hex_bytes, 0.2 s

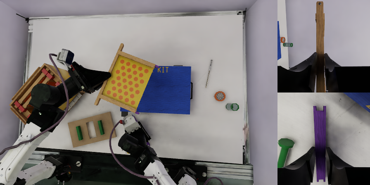R -114 878 -141, -24 87 44, 87 0 49, 20. L -179 555 90, 81 7 59, 4 -100 6, 14. Camera 896, -13 99 5, 99 13 0

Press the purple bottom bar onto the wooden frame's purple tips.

8358057B4800800800FFF800800800800800800FFF
